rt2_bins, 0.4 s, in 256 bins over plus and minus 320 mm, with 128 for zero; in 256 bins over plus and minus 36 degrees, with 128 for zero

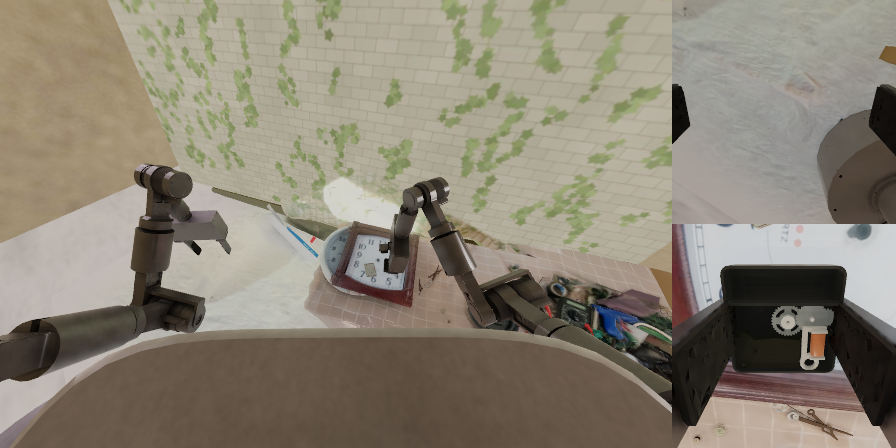R 470 -177 104, -2 0 -100, 98 -19 -2, 45. L 487 430 185, 4 -1 -100, 1 -100 1, 94. Base. Camera 57 3 815, 65 2 -76, 0 -100 -2

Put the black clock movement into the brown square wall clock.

0 130 128 126 129 127 127 255 128 128 128 128 128 128 1 128 128 128
